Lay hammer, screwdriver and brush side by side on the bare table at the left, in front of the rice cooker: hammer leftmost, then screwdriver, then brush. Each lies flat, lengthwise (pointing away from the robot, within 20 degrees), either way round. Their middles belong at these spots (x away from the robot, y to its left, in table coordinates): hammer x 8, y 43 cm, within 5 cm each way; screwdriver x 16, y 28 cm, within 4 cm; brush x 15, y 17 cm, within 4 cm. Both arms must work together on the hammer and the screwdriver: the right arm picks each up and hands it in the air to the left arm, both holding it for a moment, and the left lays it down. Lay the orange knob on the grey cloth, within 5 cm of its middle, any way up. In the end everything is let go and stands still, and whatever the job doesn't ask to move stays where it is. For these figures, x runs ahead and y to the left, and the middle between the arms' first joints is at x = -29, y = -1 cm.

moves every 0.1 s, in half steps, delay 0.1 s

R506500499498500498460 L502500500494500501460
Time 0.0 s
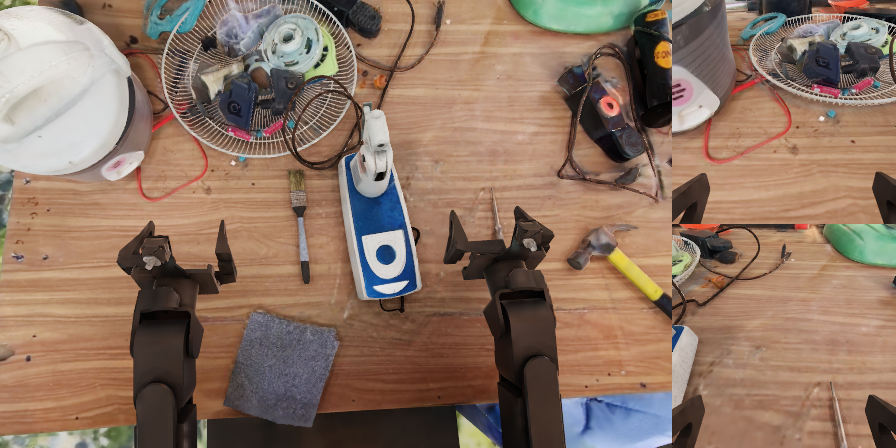C578 R566659290493537593600498508099e588655171 L454658282497537593600500504099e449655162

R514500498496500496460 L504502498488500499460
R532498494493498491468 L506494501480500498460
R549494492490496487488 L511486507471500497467
R571492488486496482500 L517472510466500498483
R581492485483496478500 L521472510455500497495
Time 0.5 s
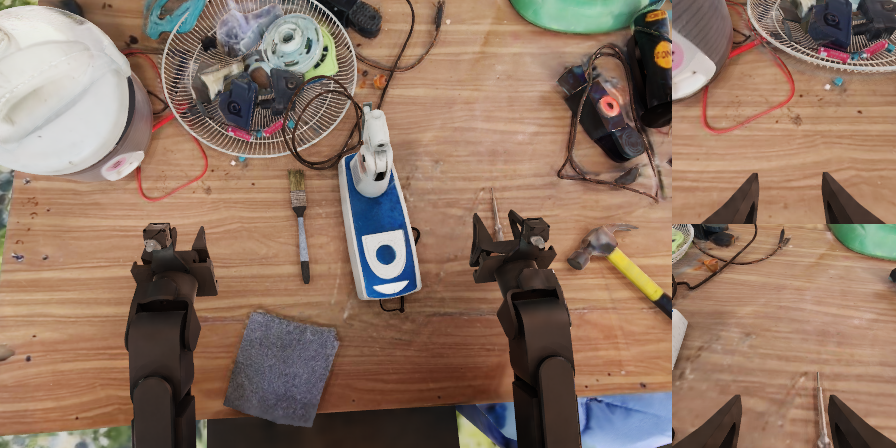C578 R572660289493544589599492512053e594653171 L454662280496558581600500506035e449655167

R594492481479494474500 L525472511451500496500
R604494476475492473500 L528472515451500496500
R612494473474492469500 L530480513449500496500
R613496471474492469500 L529490511447498494500
R605502468474492471500 L533502506450504500500e195240732
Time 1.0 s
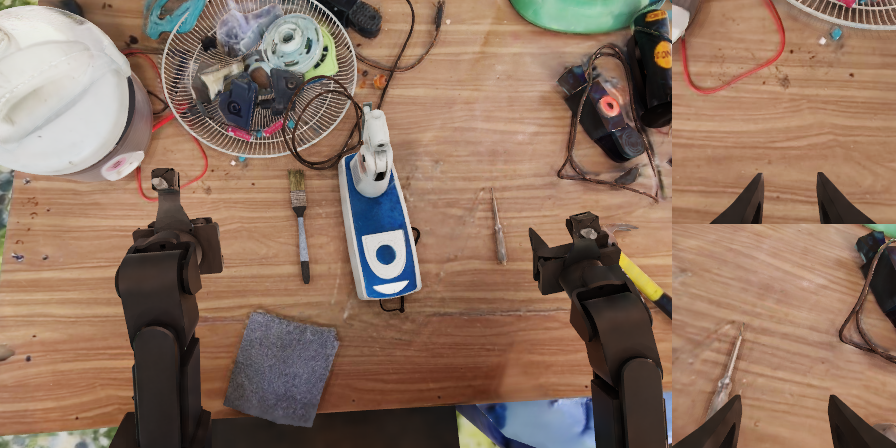C578 R594659284499563577593473524053e615643172 L462657282502588548599493509032e445650191

R607508466472492469500 L494518485440500523500e258228727
R602518460470494469500 L513546470440492523500e385286690
R606522456472494469500 L541560469450490522500e481354653
R589524455475494475500 L571554486476492519500e547428613
R582524456475496477500 L599538507501500512500
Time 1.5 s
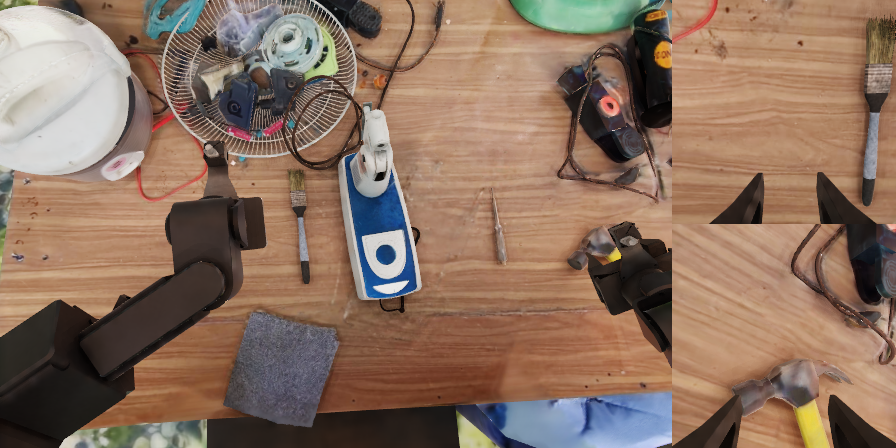C578 R617661275511578562581457540053e634628171 L473659282499598522599498513032e418618227

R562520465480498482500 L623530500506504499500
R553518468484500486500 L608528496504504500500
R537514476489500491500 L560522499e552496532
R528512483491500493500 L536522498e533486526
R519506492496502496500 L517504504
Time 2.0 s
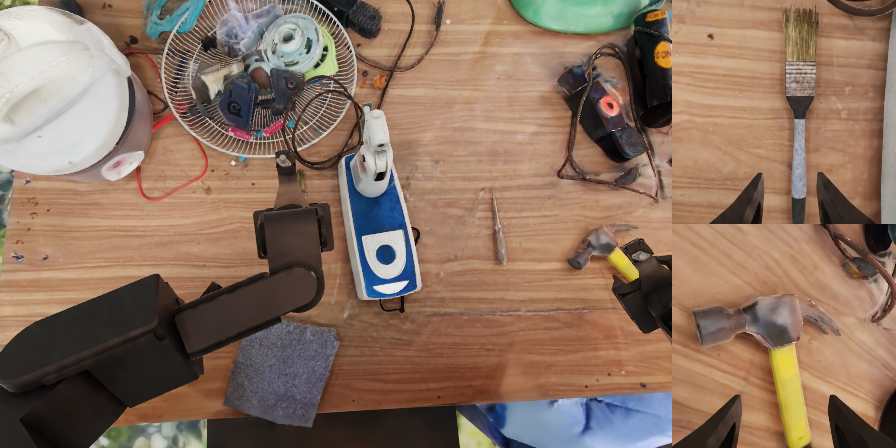C578 R628664269519583552574453548053e641619169 L493666282497597525599500514032e434618238

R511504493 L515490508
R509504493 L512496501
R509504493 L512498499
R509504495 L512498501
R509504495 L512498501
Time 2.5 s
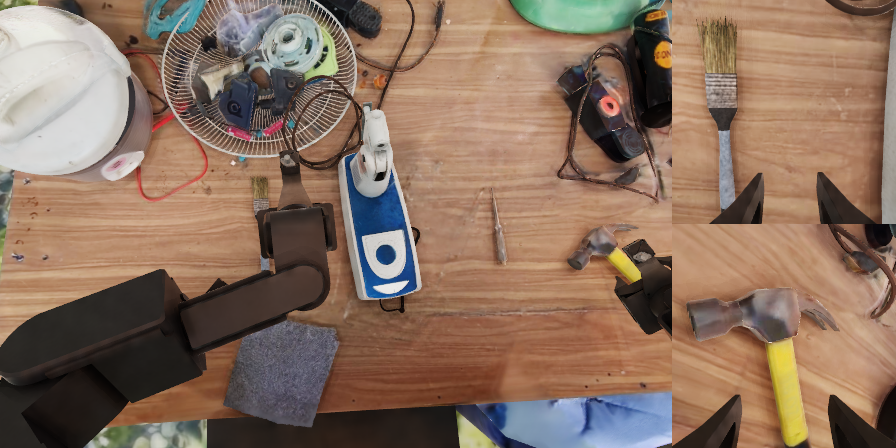C578 R629664268520583551573453549053e641618169 L494666283496597525599501514032e435617240

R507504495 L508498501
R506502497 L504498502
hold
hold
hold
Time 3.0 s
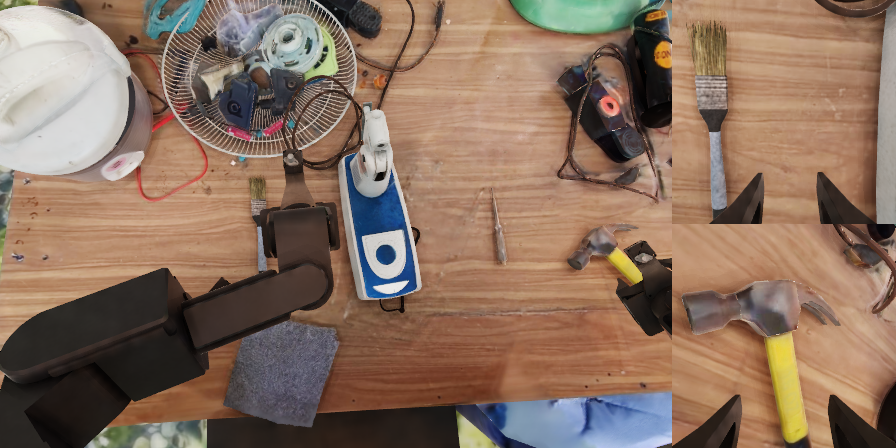C578 R630665268520584551574453549053e641618168 L495666284496597526599500513032e436617240

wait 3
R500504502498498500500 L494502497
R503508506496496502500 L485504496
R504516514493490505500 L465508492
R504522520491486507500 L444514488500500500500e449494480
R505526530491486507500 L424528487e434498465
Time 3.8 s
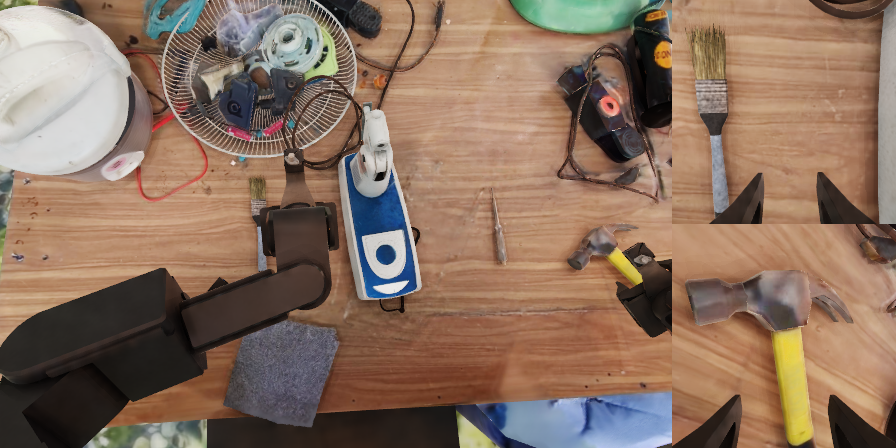C578 R631668267516587547572457554053e643616170 L494666284497597526599500512032e434617239

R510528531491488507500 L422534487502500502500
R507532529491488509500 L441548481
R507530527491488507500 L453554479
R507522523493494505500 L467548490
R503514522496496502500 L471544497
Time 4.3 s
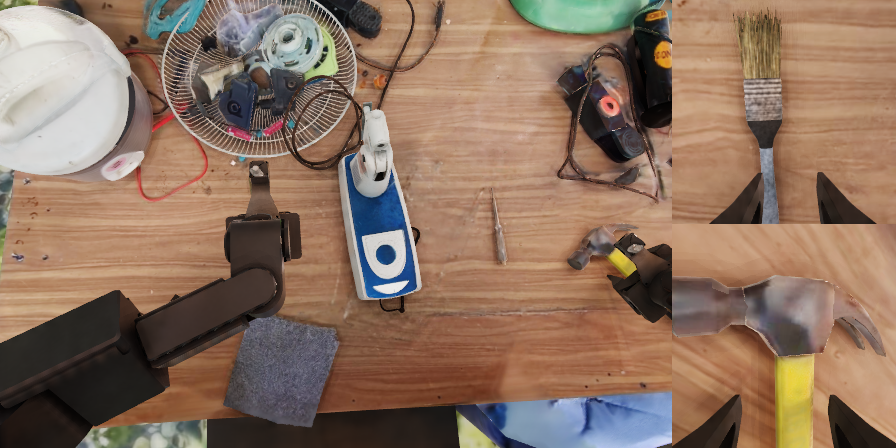C578 R633676271505592540568468566053e644614178 L482674283498596528600500509032e424619232

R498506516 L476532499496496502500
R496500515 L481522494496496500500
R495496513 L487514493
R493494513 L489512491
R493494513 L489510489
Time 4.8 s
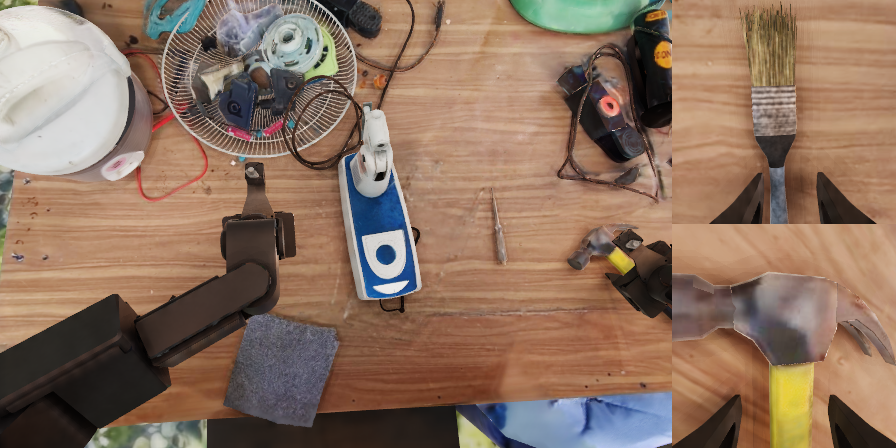C578 R633678272504592538568470567053e644614181 L480678284497596528600500509032e424621230

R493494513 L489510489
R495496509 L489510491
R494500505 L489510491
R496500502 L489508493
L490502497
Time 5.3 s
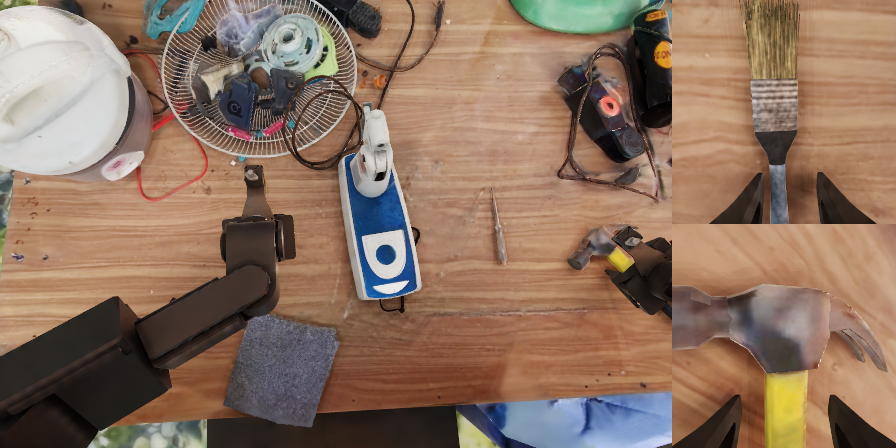C578 R633678274504592539568469567053e644614182 L480679283497596527600500510032e424622229

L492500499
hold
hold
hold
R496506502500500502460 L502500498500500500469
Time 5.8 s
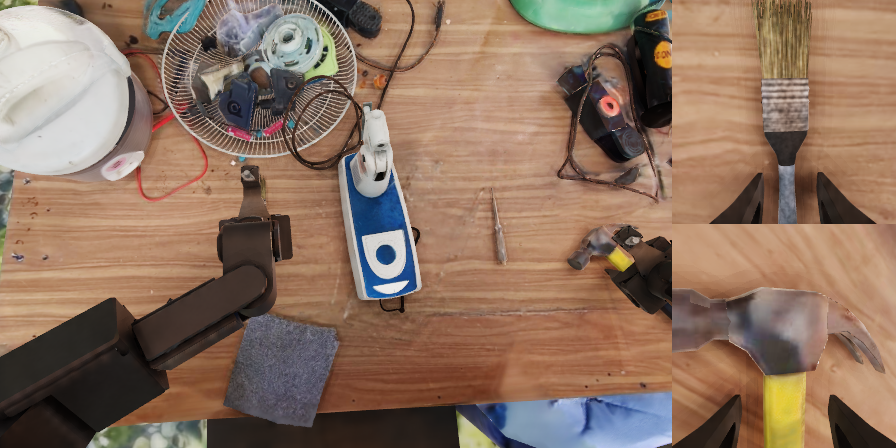C578 R633677274504592539567469567053e644614182 L479679283497596527599500510032e423622229

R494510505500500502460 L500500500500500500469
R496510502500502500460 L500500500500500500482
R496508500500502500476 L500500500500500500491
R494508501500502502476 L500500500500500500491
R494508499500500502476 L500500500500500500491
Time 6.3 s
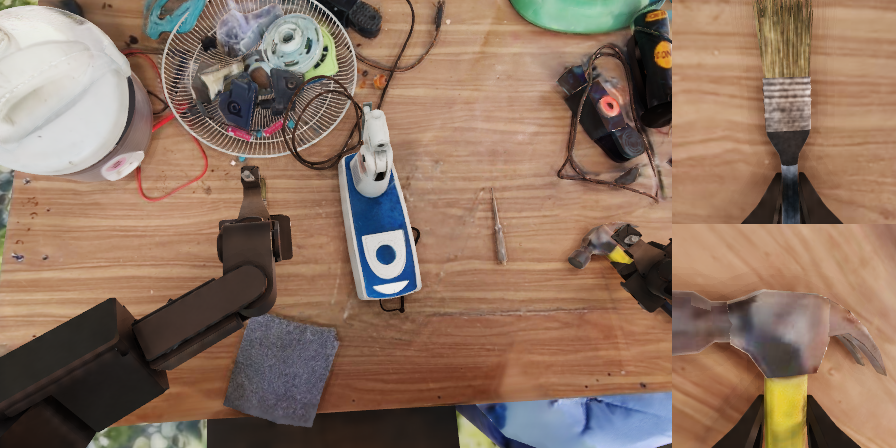C578 R633678275504592539567468567025e644614183 L479679282497596527599500510010e423622228

R494500499498502504490 L500496496
R492494499499502506490 L501494494
R482474500496502515490 L493486491
R472456499494502521490 L492478487
R456430505493502527490 L477472489
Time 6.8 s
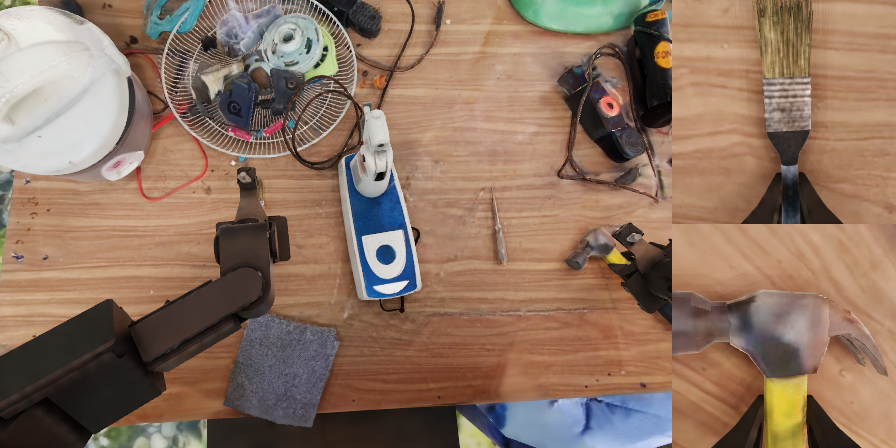C578 R630677273497594535570477567025e644614183 L478679281497597526599500512010e422621228

R441404513494504535490 L463470494
R418380525499504540490 L449480498
R407370529497506545490 L446488502502504502491
R394376522495504547490 L453500507
R387386517496504549490e511474529 L457512507
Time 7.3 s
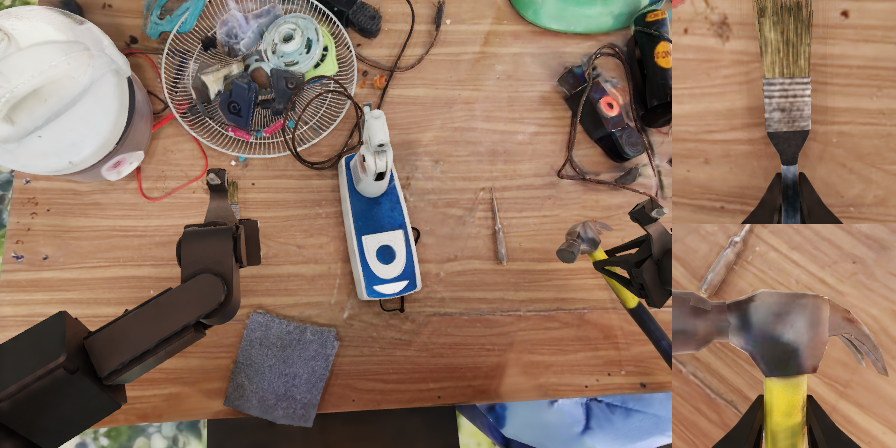C578 R610658272464591521577516562025e644614186 L467675280496596526599501510010e413617224

R392406510495502543490e513470527 L472522501
R415422500495496531490 L480524502
R448436506501500522490 L490518501
R461448509504500516490e514468515 L494510503
R472464505505498509490e515468510 L498504504
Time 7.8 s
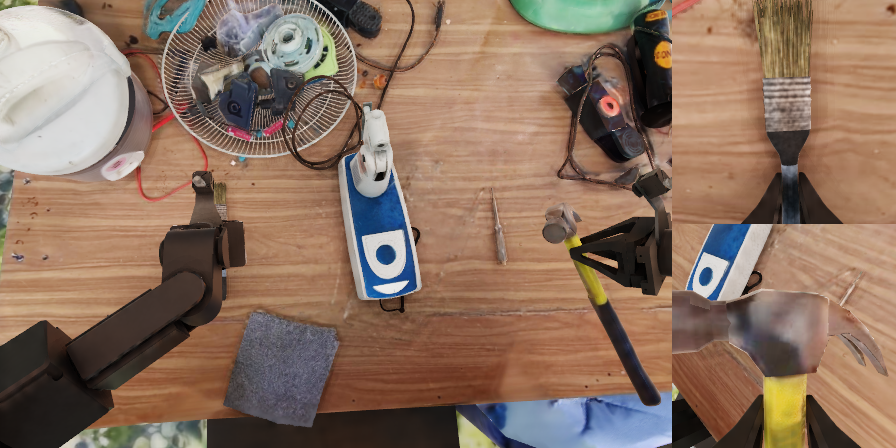C578 R590643274438576517570545555025e645611191 L462679280497596526600501509010e410618220

R494474499506494497490 L500504504
R503476506508500499490
R499476506506500501490
R499478506506500501490
R498478504506498501490
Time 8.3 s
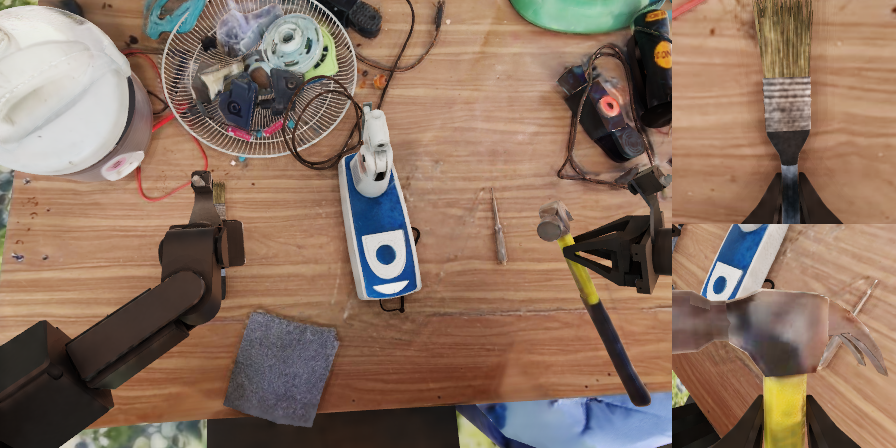C578 R588642273436576516569547555025e646608192 L462679280496596526600501510010e410618220

R501478506506500501490
R503482506
R500490504
R498496502
hold
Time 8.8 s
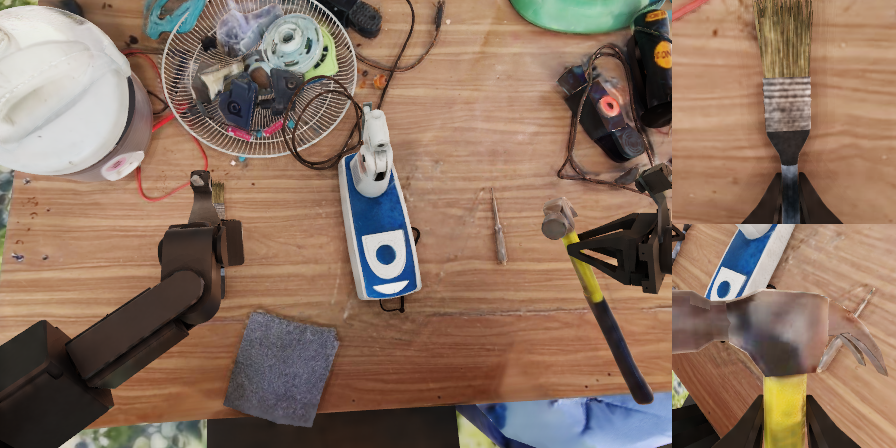C578 R588640274436575518569545557025e647608192 L461679280496596526599501510010e410618220

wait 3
R494500499498500502490 L504500500500500498540
R488498499498500504490 L502500500500500498540
R470496499497500510490e503490510 L500500500500500500538
R455496497496500517490e502494514 L500500500500500500517
R443498491492498517490 L500492498500502500505
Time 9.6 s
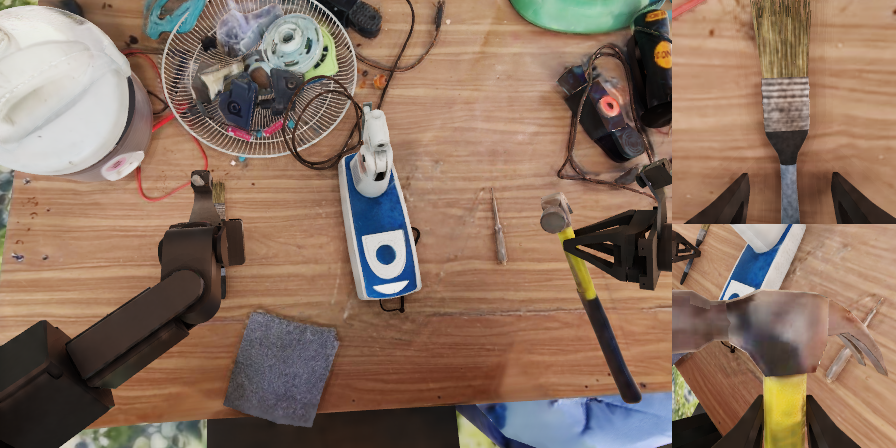C578 R584638274432571518567550555025e646608193 L462679280497596526600501510051e410618220

R435498491489500523490 L500486498
R409494492490500531490 L504468496503502494500
R390494490488500538490e462554518 L505450493505502489500
R386492487488500540490e456560517 L509428489509504475500
R388492487488500538490 L508422485510504465500
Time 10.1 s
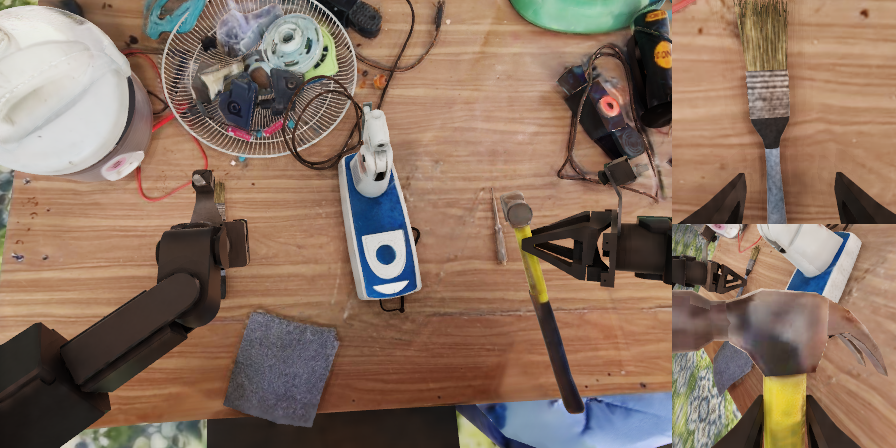C578 R567636274417554515554570547025e641615196 L465674279504596526599493508053e409618218

R384488487489500542490 L511418477515504454500
R381490483487498542490 L523418473516506446500
R384488485486500540490 L523418471518506444500
R386490485486500540490 L519418476518506444500
R385488481488498540490 L521422473516506444500
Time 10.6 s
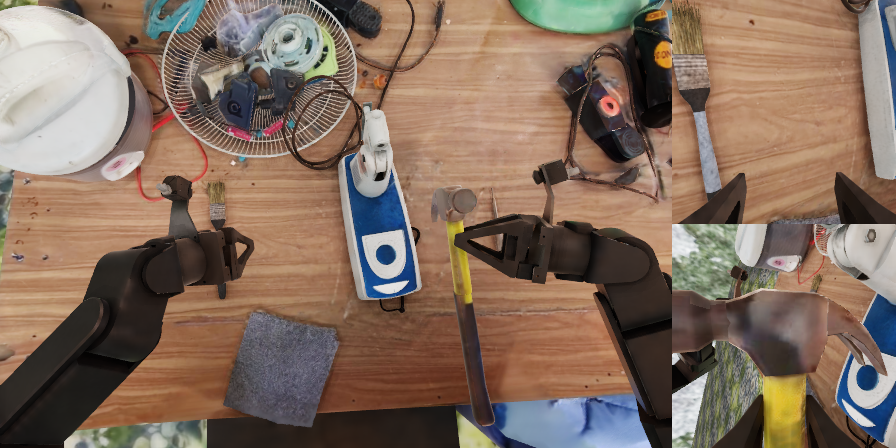C578 R543632274405526516530588536025e628630199 L474656273549580534585448500053e401621200

R385490479488498538490 L523428473516504446500e507538417
R391496478488498534490 L533438470516504446500e521546423
R397502478487498530490e408558490 L551444470515506440500
R411508478487498524490e418548489 L565452466515508440500
R421508479490498519490 L559460471513506442500
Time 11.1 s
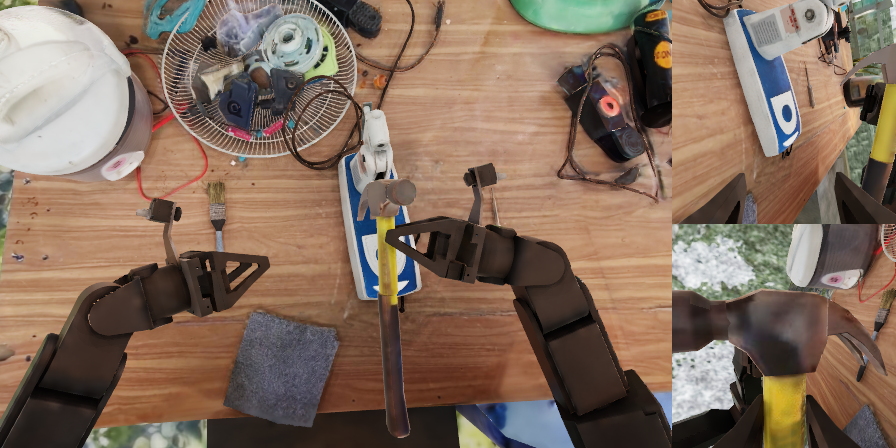C578 R520627274402500518506595530025e610643201 L485640265585538537546413484053e405631182

R437510477493496511490 L564472477508504449500
R447512480495496507490 L569478486505504455500
R457508479496496504490 L574478498506504465500
R465508480 L577486505503502475500e576546513
R474504481 L571494508501504488500e563534523
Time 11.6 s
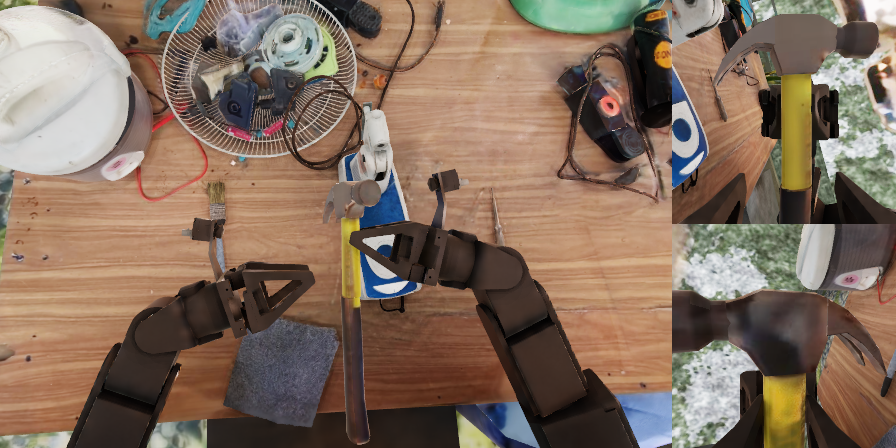C578 R511628273402495518500596526025e602647201 L502631262594499535508403475053e420644177

R478504482 L564492513501504494500
R478504482 L538496512
R478504482 L522492514
R478504482 L509494509
R484502486 L507496505
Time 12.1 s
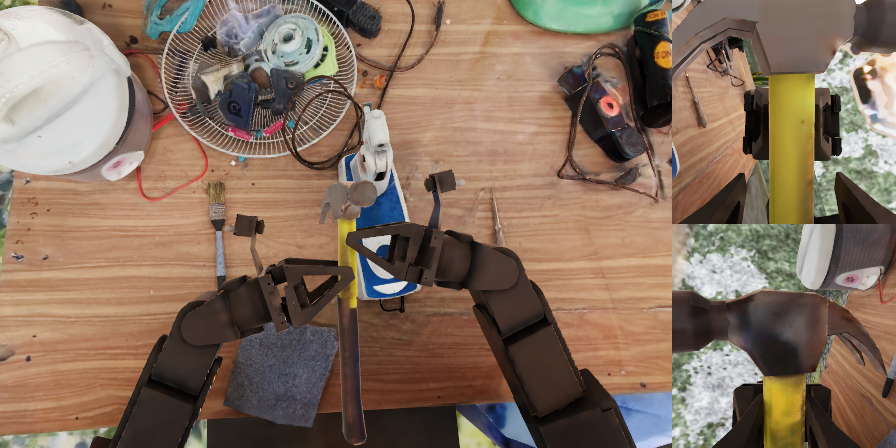C578 R510628272402495518500596526025e601647201 L512631263594494534502403476053e429648180

R493504489 L506494503
R497502494 L506494503
R498500496 L506494503
L504494504
R498498498
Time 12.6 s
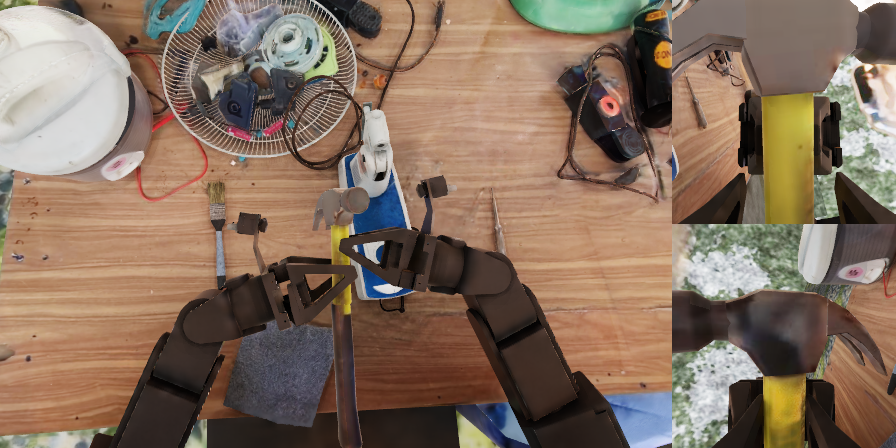C578 R508629271402494517499597525025e600648201 L513631263594494533503403475053e429648181

hold
hold
hold
L500500500500500500460
L500500500500500500460
L500500500500500500460
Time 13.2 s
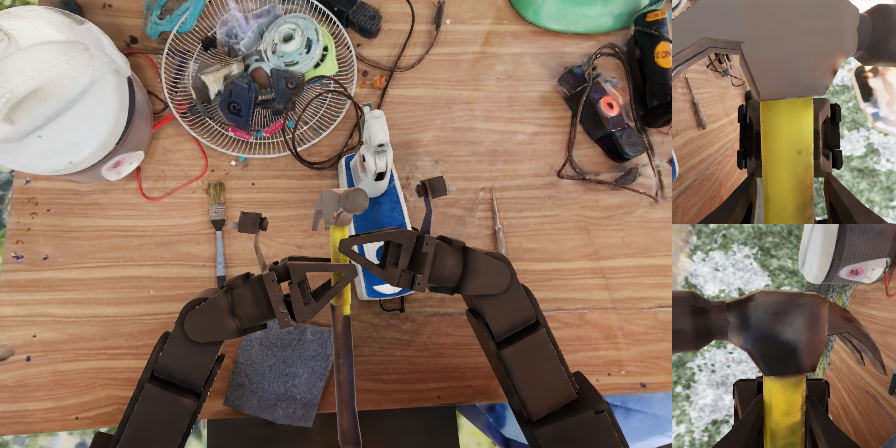C578 R508629271402494517499597525025e600648201 L513630263594494533503403475033e429648181

L500498498500500500476
L500498498500500500476
L500498498502500500476
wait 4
R500500500500500500518
R500500500500500500518
R500500500500500500516
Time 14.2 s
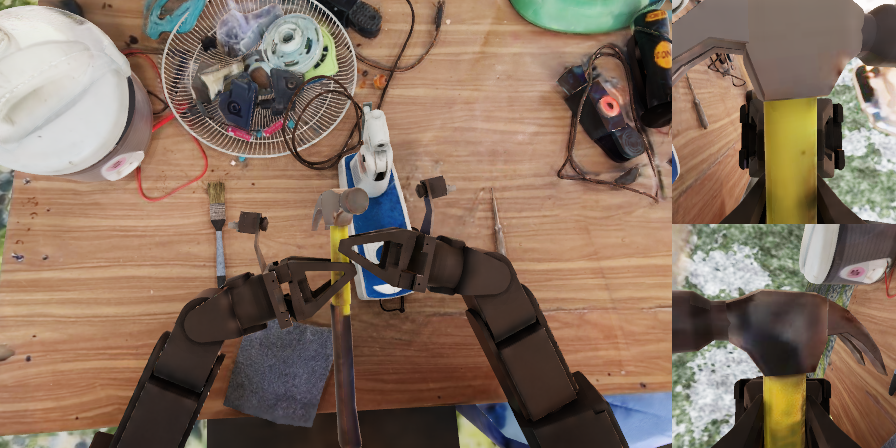C578 R508628271402494517498597526032e600648201 L513631264594495533504403475025e429648181

R500504502 L500496498
R500504502 L500494498
R502504502 L500494498
R502504502 L500494498
R506504501 L492494499
R510504503 L486496498
R523504503498500496500 L459498497499498506490
R535508506499502492500 L433500498497496512490
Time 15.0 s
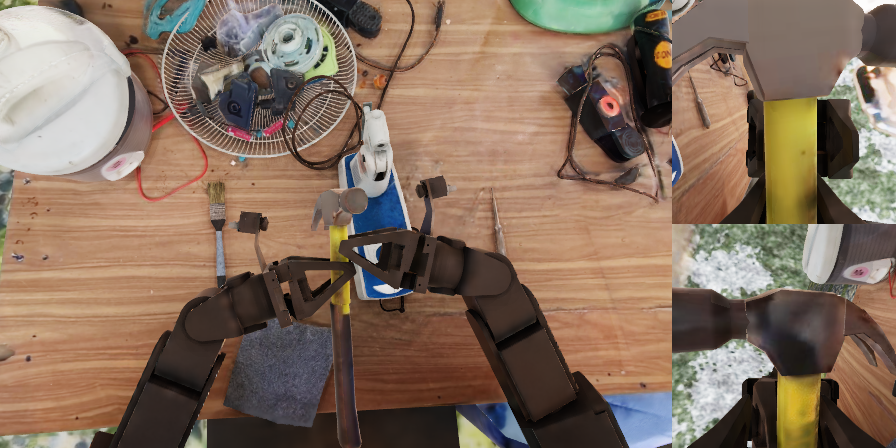C578 R508628270402493516497597526042e601648200 L512632263594496533504403476025e428647181

R558510511500504484500 L393508500495492527490
R574520514499506476500 L373508502494492537490
R588526516498508466500 L363500498495492545490
R592526516497508460500 L357494498496492551490
R599524517500508452500 L353498497494492555490
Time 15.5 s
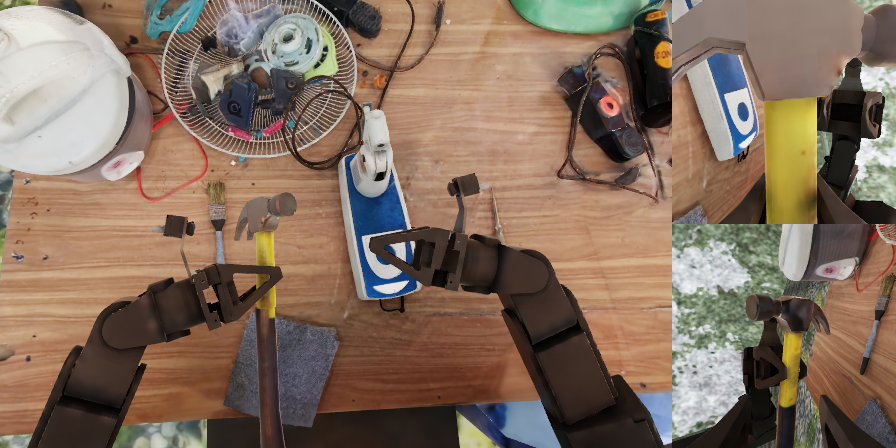C578 R520631271402509518513596523042e610643200 L486639262589527537533406488025e409635176

R601522521502508447500 L349500501494490557490e415410482
R601518521502508447500 L350500505494490557490e430412484
R601522519500508448500e568438512 L352500507494490555490
R599526517500508448500e560438513 L352512505491490557490
R595526517498510448500 L348518511491488557490
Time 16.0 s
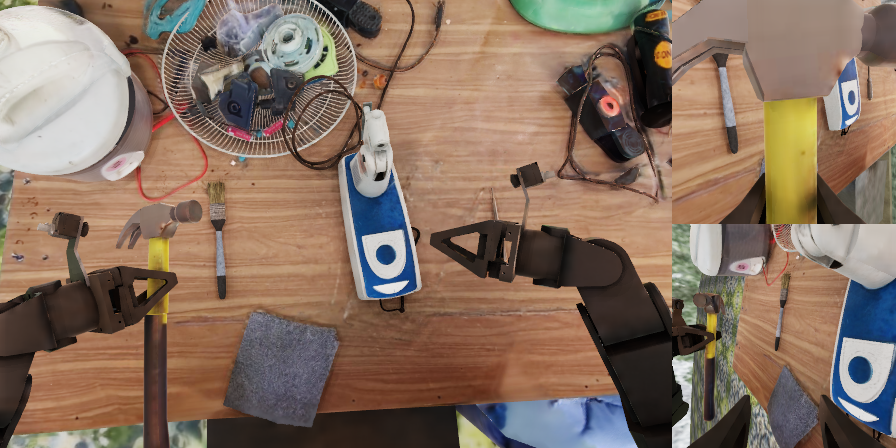C578 R542637275416549523553582520042e628629203 L451644260563569536574433500025e390614172

R594534515498508446500 L353534519489488558490
R590538514498508446500 L354544523489488558490
R586552510496508446500 L358554528488486554490
R582556511496508446500 L360560528488486554490e497488530
R580564511494508446500 L379566532491486545490e506510534
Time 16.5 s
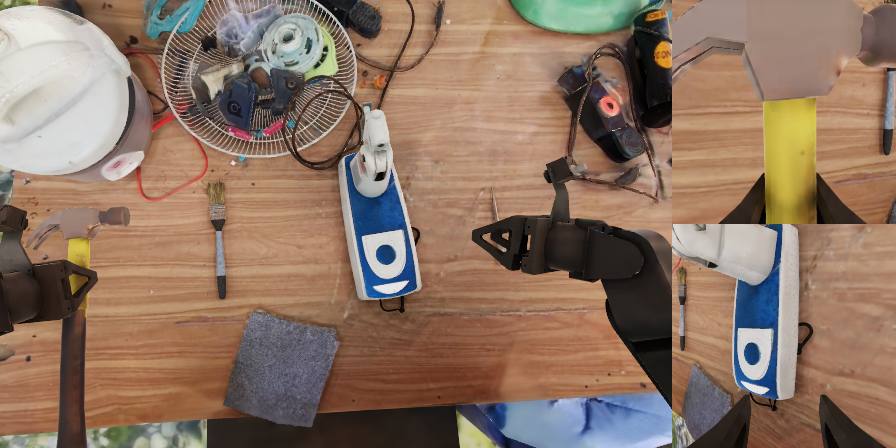C578 R561646278447580528585551515042e636617208 L419658262519594529597477510025e383601176

R578568511494508446500 L402568537494486533490
R580570513494512450500 L438568535496490521490
R576566511495510454500 L454562534499492512490
R569554508493510460500 L463542526501492508490
R561544509494510468500 L469526524502492504490
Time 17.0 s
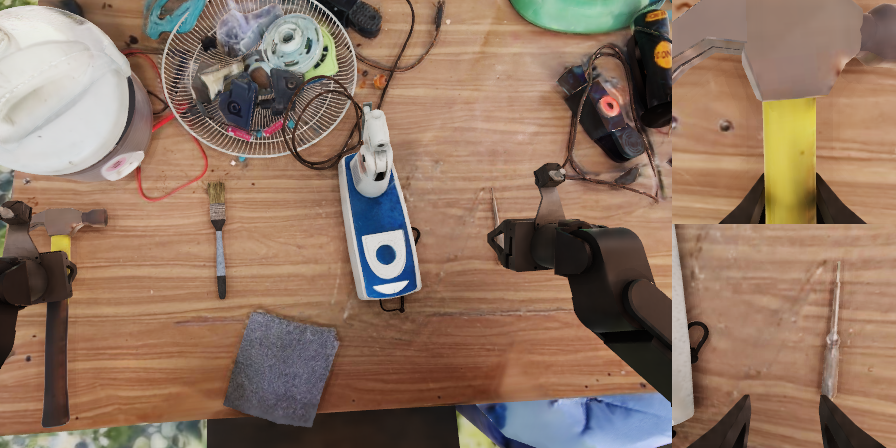C578 R574661280484595527598514510042e637612215 L404676266497597524599499515025e386607183

R547530509497508478500 L474510517502494504490
R539524506498506482500 L479508508500494504490
R529512505499504488500 L480504504498494504490
R521506506497504494500 L480504504498494502490
R519504506 L482502504
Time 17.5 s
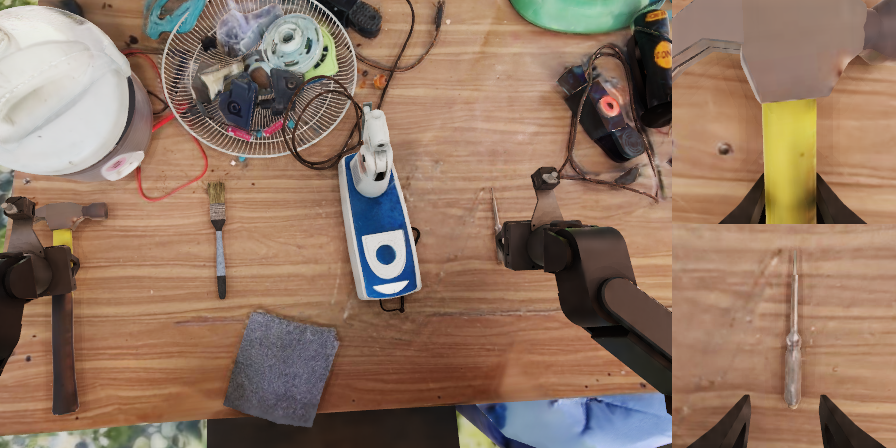C578 R579666280497596526600501507042e636610218 L403678269496596526599500515025e388608184

R519504506 L480502504498494502490
R519504504 L480502504
R517504504 L482502504
R514504502 L484502500
R512502503 L488502499
